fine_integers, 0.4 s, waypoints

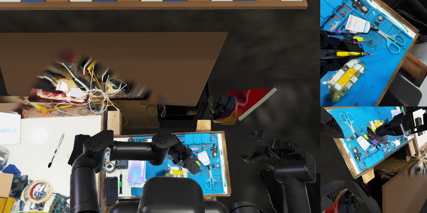R 349 -362 156, 28 58 -77, 90 -43 0, 94. L 296 -116 27, -13 -27 -95, -59 79 -15, 9. Camera 51 28 1289, 41 -1 -91, -1 -100 1
34902,-36245,15601,-22457,-14096,-8134,9440,29643,-11625,2748,8868,-27774,3283,931

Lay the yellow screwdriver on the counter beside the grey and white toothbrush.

34910,-36237,15603,-22463,-14106,-8145,9426,29115,-10718,10715,8830,-27795,3389,0
